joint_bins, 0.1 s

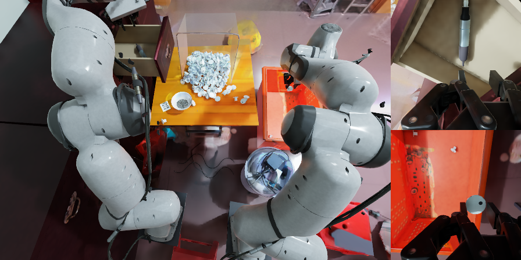R joints -13 38 1 -84 -3 123 -15, 704 -368 53, 1 -3 -100, -6 100 -3, 37. L joints 15 25 1 -64 6 104 -25, 710 440 355, 21 18 -96, -63 78 0, 43. Camera 67 0 845, 36 12 -92, 16 -98 -7

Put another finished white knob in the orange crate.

132 124 128 122 128 130 133 116 128 128 128 128 128 128 128 120
